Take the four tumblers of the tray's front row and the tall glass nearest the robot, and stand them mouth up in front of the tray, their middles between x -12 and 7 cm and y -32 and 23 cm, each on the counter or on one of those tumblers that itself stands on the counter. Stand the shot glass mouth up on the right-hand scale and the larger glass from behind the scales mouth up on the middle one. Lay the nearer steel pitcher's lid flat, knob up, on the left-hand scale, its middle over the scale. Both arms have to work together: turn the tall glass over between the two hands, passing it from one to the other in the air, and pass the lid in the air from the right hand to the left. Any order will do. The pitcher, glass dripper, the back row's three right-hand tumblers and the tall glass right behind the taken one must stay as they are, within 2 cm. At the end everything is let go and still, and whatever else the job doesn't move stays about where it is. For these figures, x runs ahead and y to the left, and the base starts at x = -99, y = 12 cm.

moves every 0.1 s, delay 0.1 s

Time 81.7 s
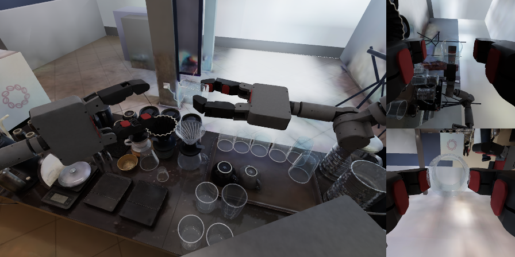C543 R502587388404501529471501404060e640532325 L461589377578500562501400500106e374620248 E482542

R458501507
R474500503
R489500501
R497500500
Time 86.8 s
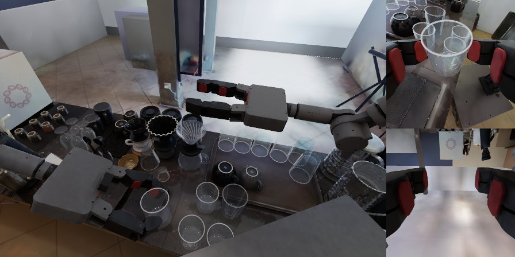C543 R502587386405501530470501405106e640532324 L475640310582556492498489401057e367608259 E482542

L505540499509507506490e512509499
L503523499504503503490e507508498
L500510499
L500502499
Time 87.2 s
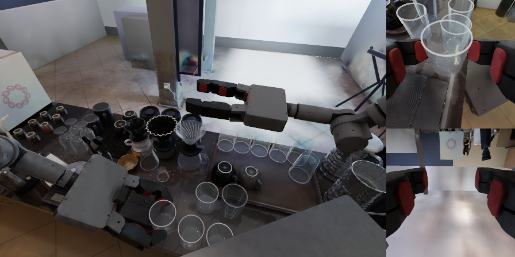C543 R502587386405501530470501405106e640532324 L477653309576564491488500401057e372610260 E482542

hold
hold
hold
hold
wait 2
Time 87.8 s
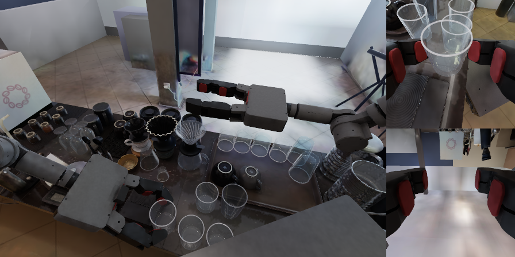C543 R502587386405501530470501405106e640532324 L478653309576564491488501401057e372610260 E482542

hold
L500505500499500499490
L500510500
L499518499498500498490
L498525498498500496490
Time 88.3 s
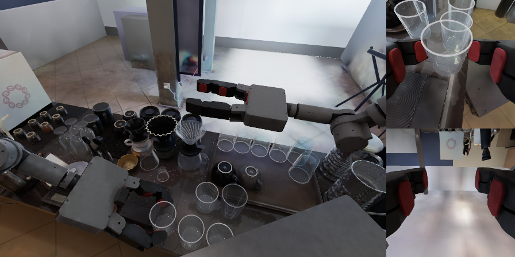C543 R502587386405501530470501405106e640532324 L477657309577563490488499401057e372611259 E482542

L498521499
L500515499
L500509500
L500505501
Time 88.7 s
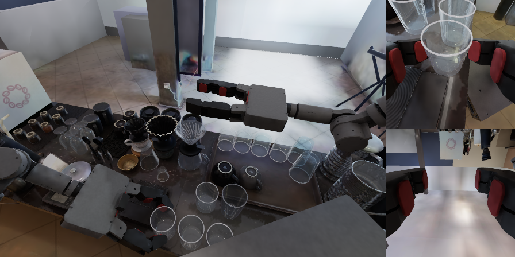C543 R502587386405501530470501405106e640532324 L477664309579560489487499401057e373614256 E482542

L500503500499500500540
L499501500499500500540
R500500500499500500500 L499500500500500500540
R499500499498499501500 L500501500500500500519
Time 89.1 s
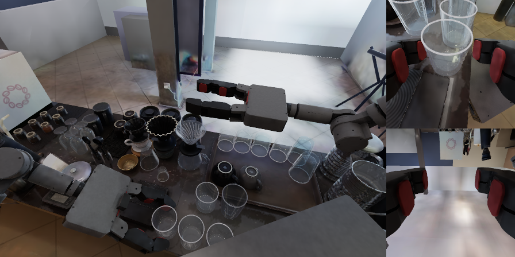C543 R502586386405501530470500405106e640533325 L478664309580559489487499401089e373614256 E482542

R496503496491499504500 L499500499499499501533
R493506492484498506500 L498498500500500501505
R490508488476497509500 L487488502
R487509485470497511500 L477478503
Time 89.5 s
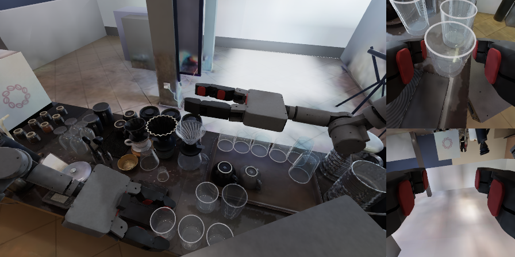C543 R500588384404499528473482406106e639534327 L477663309579560489488498401106e372613257 E482542

R487510484468496511500 L471469505
R488510485468496511500 L469463506
R489510485468496512500 L480454512
R489510485467496512500 L491448517
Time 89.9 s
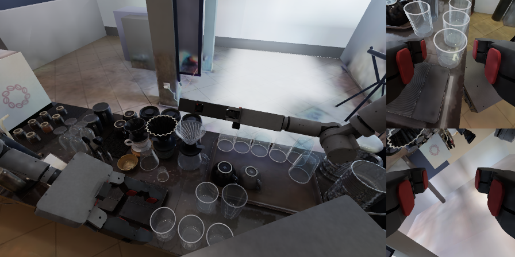C543 R495592377403494524485437424106e634540332 L465649311579561489487498401106e367605260 E482542

R490510485467496511500 L497446523500496501500
R490508485467496511500 L499445529499492502500
R491508486467495511500e484515510 L491462538498481504500e497485506
R492508486467495511500e484516509 L483478545497471507500e492499495
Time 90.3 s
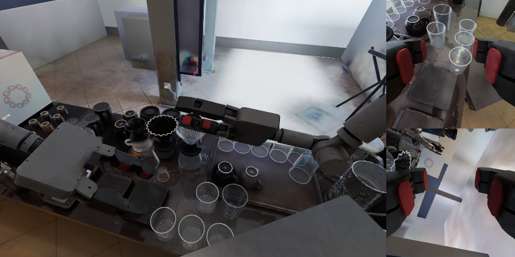C543 R491595371403489523502407463106e629547336 L464627323579562497498497400106e365592268 E482542

R492507485467495511500 L477492548496466509500
R493508487467495511500 L474499549496463510500
R494508487468495511500 L474501548496462510500
R494508487467495511500 L473500549497462509500
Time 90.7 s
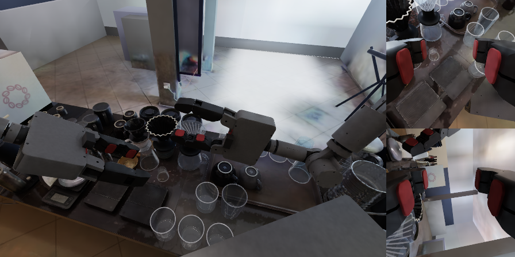C543 R487599365404483522520403512106e623555339 L454623343562572530549494413106e364591267 E482542

R495508488467495511500 L474505552497463509500
R496507488467494511500 L477510552497465509500
R497507488468494512500 L485523542498476507500
R497506488468494512500 L493534534499485504500
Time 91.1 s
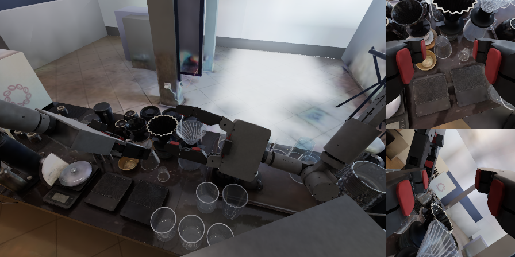C543 R485602360405479524532424557106e620564341 L445627364532580551586498449106e372586274 E482542

R497507488468494511500 L500534524499493502500
R498507489468494512500 L502530515
R499507490468494512500 L502519507e508515496
R499506489469494512500e488520499 L501507503e507511497
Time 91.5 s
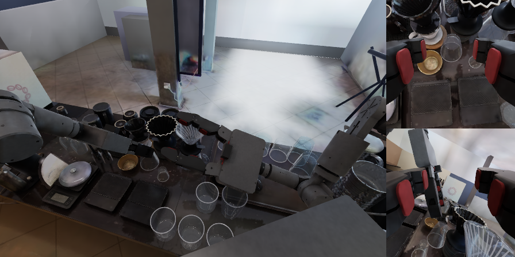C543 R484605355407474527535466587106e616573341 L444640372524582552591500458106e378590276 E482542

R500505492476495510500e489516499 L500503501
R500503494481496508500
R500502496489498504500
R500500498495499502500
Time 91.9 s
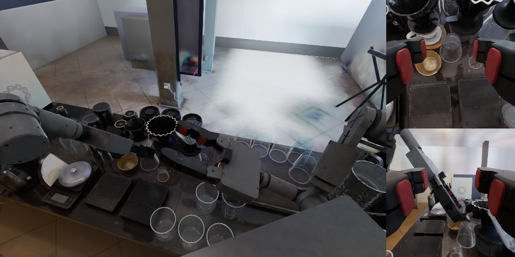C543 R484607352409472530532500595106e613579340 L444642373524582552591500458106e380592275 E482542

hold
hold
hold
hold
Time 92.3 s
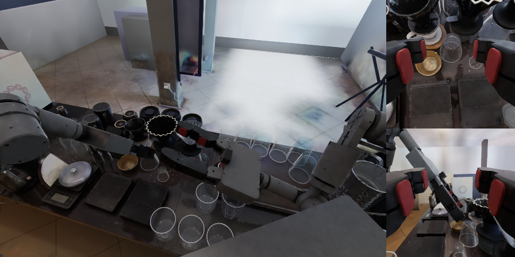C543 R484607352409472531531503595106e613580340 L444642373524582552591500458106e380592275 E482542

L502503500501499500500
L504506501
L506516506500499500492
L508526510500498500492
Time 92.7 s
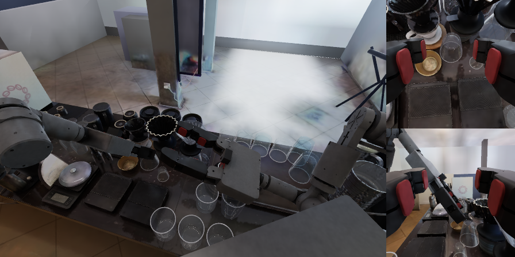C543 R484607352409472531531504595106e613580340 L445644374523582553591501458098e381594275 E482542

L508529512500499500496
L508529514
L506524513500500500506
L504518509e510509498
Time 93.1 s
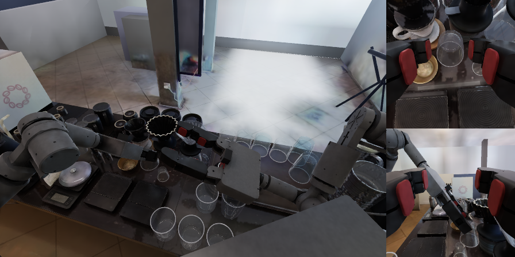C543 R484607352409472531531504595106e613580340 L448656379523582553592501460087e384598274 E482542

L502510505500500499460e508507498
L502503502500500499460
L501501501500500500460
L500500500500500500471
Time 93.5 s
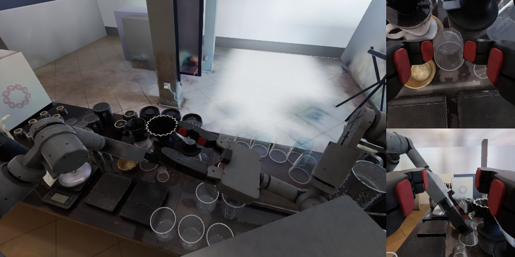C543 R484607352409472531531504595106e613580340 L449660380523582553592500460038e387600273 E482542

L500500500500500500478
L501500500500500500478
L500500500500500500478
L500499500
L499491497
L498483493
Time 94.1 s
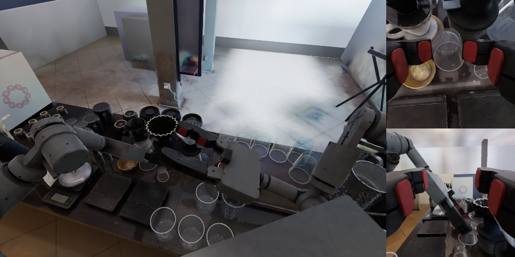C543 R484607352409472531531504595106e613580340 L449660380523582553591500460034e386600273 E482542

L494468482
L491456472
L490451467498499497490
L489449465497499493490
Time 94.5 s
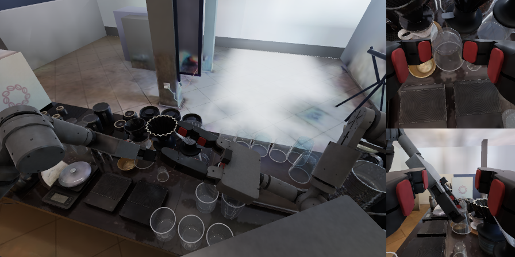C543 R484607352409472531531504595106e613580340 L447644371524582553591499459034e383596274 E482542

L489449465493497482490
L489449466488495472490
L491450474486495467490
L494449481486495465490
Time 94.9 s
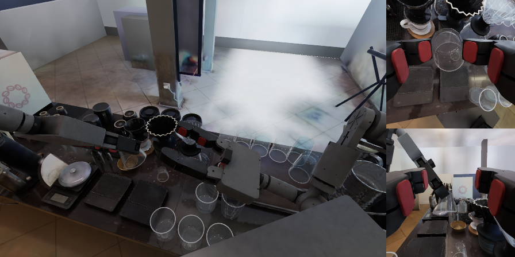C543 R484607351409472531531504595106e613580340 L442623357546577544588466467034e375592272 E482542

L497453490485494465490
L500457497485494464490
R499500500 L500473499486494464490
R498500499 L500486499486494464490
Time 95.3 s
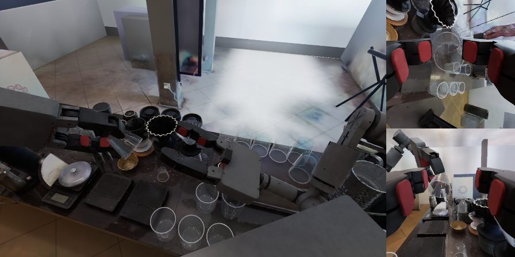C543 R484607351409472531531504595106e613580340 L441604354578552535559421487034e369594268 E482542

R492499497497499501500 L500496499485494464490
R487498495494498502500 L500499500485494464490
R484497494493498502500 L500501500485494464490
R483496493493498502500 L501501499485494464490
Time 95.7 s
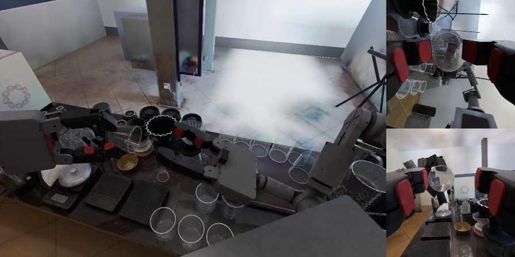C543 R480606350409472531529509595106e611581341 L440603354593514536510401511034e372607259 E482542

R483497493493498502500 L500500499485494464490
R483497493493498503500 L500501499485494464490
R486497494494498502500 L500500499488495472490
R489498495496498501500 L501501499491496479490
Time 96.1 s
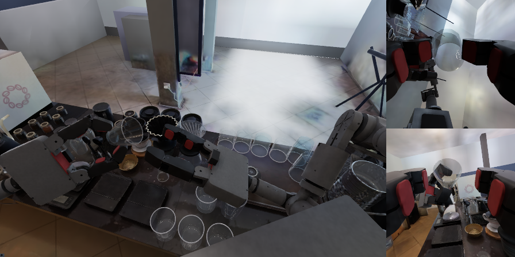C543 R473605347409471531526520594106e606583341 L441603354586475545460414530034e383621250 E482542

R494499498 L501499500496498488490
L500499500499500496490
Re504504499
Re504504498
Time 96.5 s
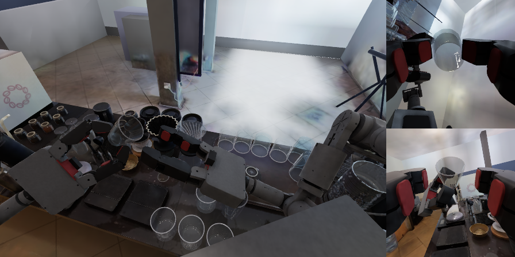C543 R471604347409472531525523594106e605583341 L441603354580466549446423534034e390625246 E482542

hold
hold
hold
hold
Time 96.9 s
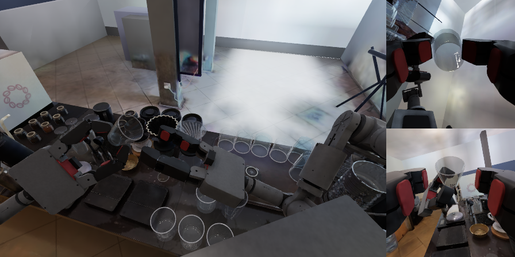C543 R471604347409472531525523594106e605583341 L441603354580465549446423534034e390625246 E482542

R495498501
R491496501
R480492506
R469489509
R466489511
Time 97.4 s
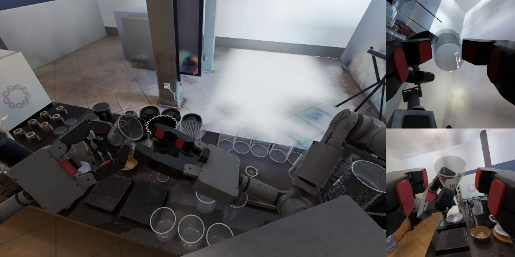C543 R465602348409472531525523594106e602583342 L441603354580465549446423534034e390625246 E482542

R466488511
R475492508 Le497503495
R484495505 Le496503494
R492498502500500500460e501506499
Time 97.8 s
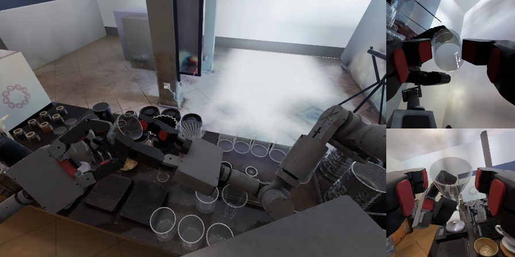C543 R452598352409471531524523594106e595581343 L441602354580465549446423534034e389625245 E482542

R498500500500500500460e507508498
R500500500500500500460
R500500500500500500460 L500500500500500500477
R500499500500500500460 L500500500500500500476
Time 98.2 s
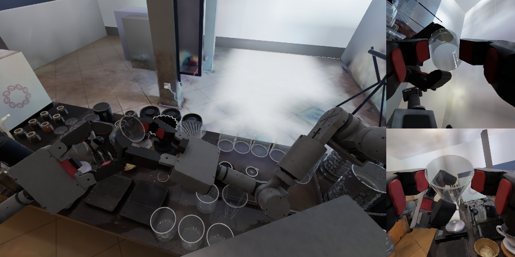C543 R451598353409472531525523594061e595582342 L441602353580465548446423534036e389625245 E482542

R500499500500500500460 L500500500500500500476
L500500500500500500540
L500500500500500500540
Re506506498 L500500500500500500540
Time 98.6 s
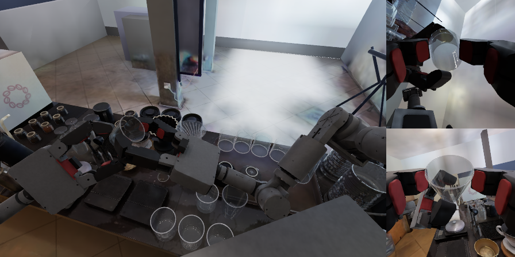C543 R451598353409472531525523594061e596582342 L441602353580465548446423534055e388626245 E482542

Re507507498 L501500499500500500537
L500500499500500500540e496502495
L498501500500500500511e494502495
L487508491499500500524
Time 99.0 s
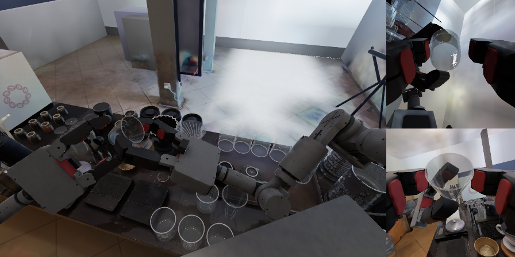C543 R451598353409472531525523594061e597583342 L441602353580465549446423534099e387626244 E482542

L474510484
L464515478
Re506507498 L459518474
R500502500e507505498 L462506478
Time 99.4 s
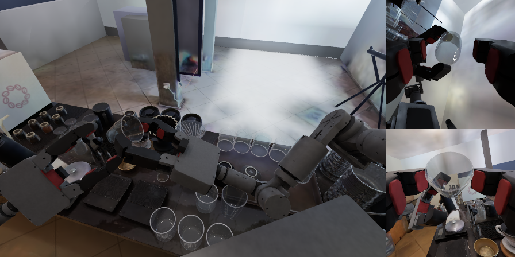C543 R451598353409472531525523594061e598583342 L429608346580465549446423534106e380625241 E482542

R500503499500500499490 L467493484
R499515495500498491490 L477474493
R498528492500496483490 L486459500
R497539491501495477490 L488456502
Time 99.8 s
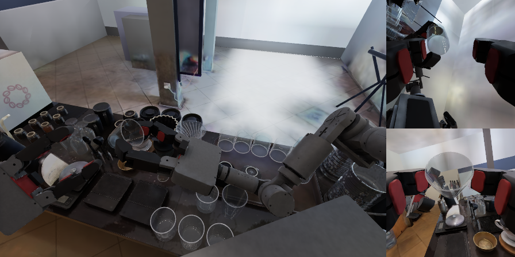C543 R450603351406481529525521595061e600579343 L417602341580466549446423534106e372623238 E482542

R496546488501493473490 L490457502
R494548487501493471490 L494471502
R492550488501493471490 L497484501
R477549491501493472490 L499494500
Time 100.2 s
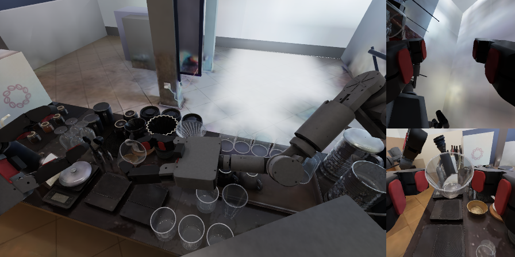C543 R449624348404520521523510597061e599555344 L413586342580465549446423534106e371623239 E482542

R464549494501493471490e422429477
R452540495501493474490e410441464
R446536498500494477490
R445521501500495486490
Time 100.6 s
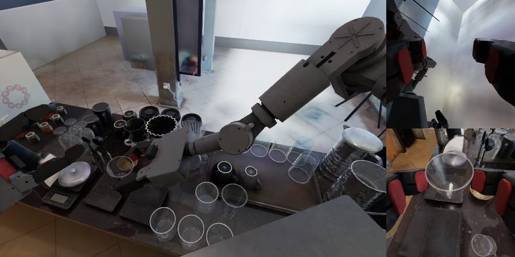C543 R433643348418556513516500599062e570530335 L413586342580465549446423534106e371623239 E482542

R452512500499497493490
R467507499499498497490
R480503498
R492502497
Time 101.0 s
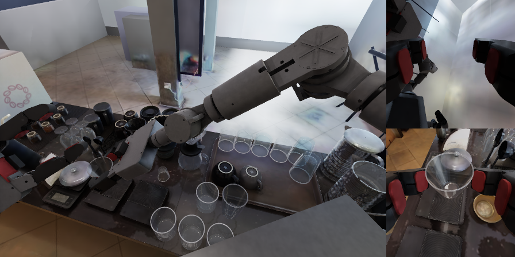C543 R416646351424563511513498599062e551531326 L413585342580465549446423533106e371623239 E482542

R499502495
R500501496
R500501497
R500501496
R500501496
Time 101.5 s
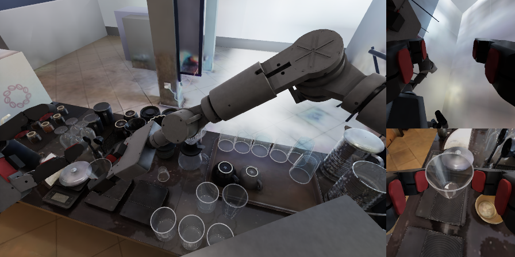C543 R415647351424564511513499599062e550532326 L413585342580465549446423533106e371623239 E482542

R500501498
hold
hold
hold
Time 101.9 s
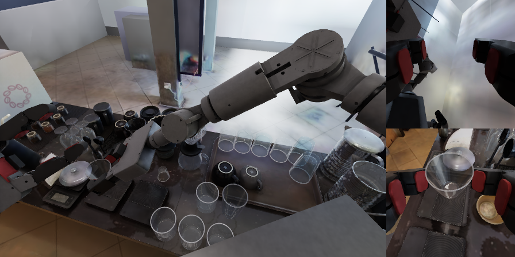C543 R415647350424564510512499599062e550532326 L413585342580465549446423533106e371623239 E482542

hold
R502504498499500499490
R505507497498500498490
R508512497497500497490
R509515497497500496490
R506513498498500497490
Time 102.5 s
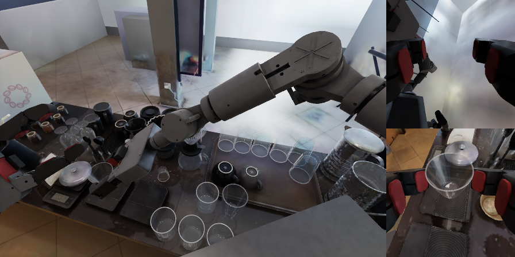C543 R417651348426567508512502599062e550533327 L413585342580465549446423533106e371623239 E482542

R502509499
R500505500
R500503500
R500501500500500500540
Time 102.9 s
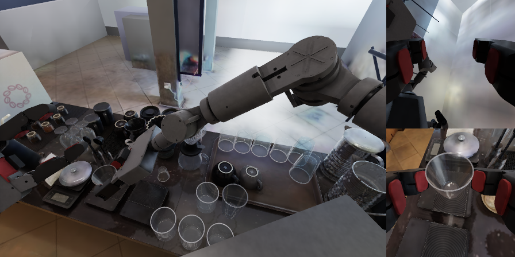C543 R418654348427568507513503599062e550535327 L413585342580465549446423533106e371623239 E482542

R500500500500500500540
R500500500500500500540
R500500500500500500513
R500500500500500500523
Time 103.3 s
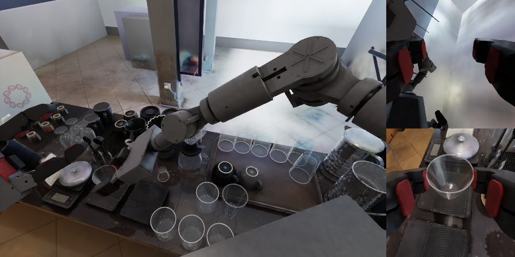C543 R418654349427568507512503599099e550535327 L413585342580465549446423533106e371623239 E482542

hold
R505495500
R510489499
R520476498
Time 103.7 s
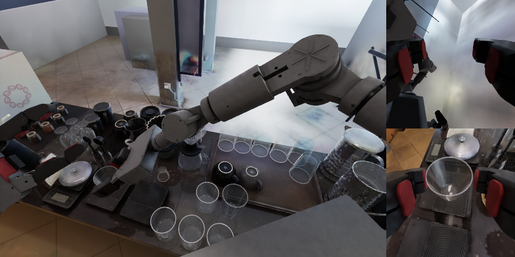C543 R419653348427568507512503599106e552533327 L413585342580465549446423533106e371623239 E482542

R529465498
R535464498501501505500
R538466501502503509500
R543472503503504514500
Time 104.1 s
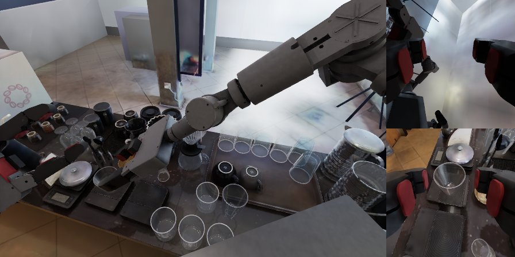C543 R432639347424564508513502599106e566523330 L413585342580465549446423533106e371623239 E482542

R548477501504504519500
R549476505505506522500 L501501501501501502500
R552479506504507523500e575560524 L503503501502501504500
R550479503504506523500e567566511 L510510502509503513500
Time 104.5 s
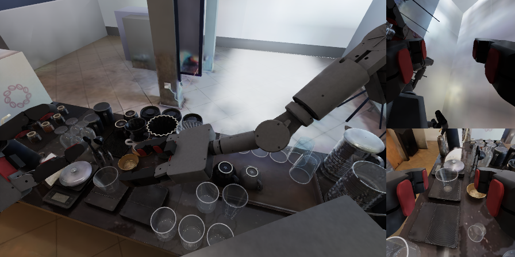C543 R452629346410540517519500598106e596535340 L413586342580466549447422534106e369621241 E482542

R550479502505505522500 L517517503514506521500
R551480500505505522500 L522521504518508527500
R549477497505504523500 L525524505520509531500
R551480498504505523500 L525524505521510532500
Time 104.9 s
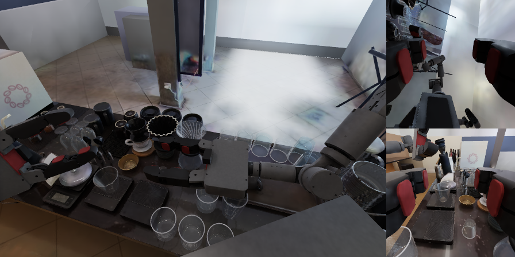C543 R473620346403507525525501597106e620562341 L421594344593485535478404517106e361607252 E482542

R551480497505504522500e504549490 L525524505521510532500
R550480497504503518500e502533492 L525525505520509533500
R548478496503503515500 L525526505520509532500
R541482499501502509500 L525527506521509532500
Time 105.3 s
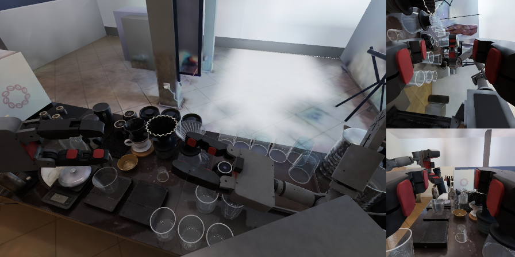C543 R494612345408477530530503595106e626579336 L432605345595523522527405486106e359592262 E482542

R533487499 L526527506521509532500
R518493500 L526527506521509532500
R507498501 L526527505521509532500
L526527505521510532500
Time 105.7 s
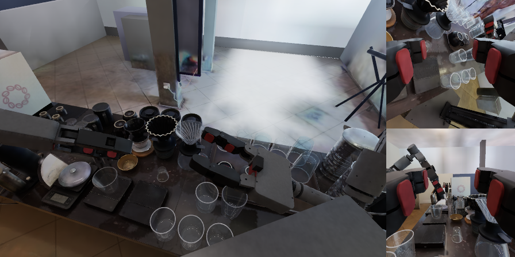C543 R506608345409472531532504595106e631579334 L443616348577559524562437453106e366591268 E482542

L526527506520510532500
Re495501502 L525533509519508530500
Re494501503 L524539513518508527500
L517544515512505517500
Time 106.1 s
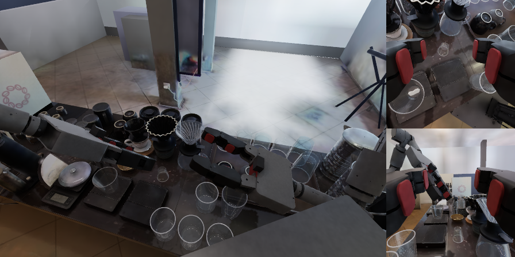C543 R506608345409472531531504595106e631578334 L454629351549579536572486432106e375593272 E482542

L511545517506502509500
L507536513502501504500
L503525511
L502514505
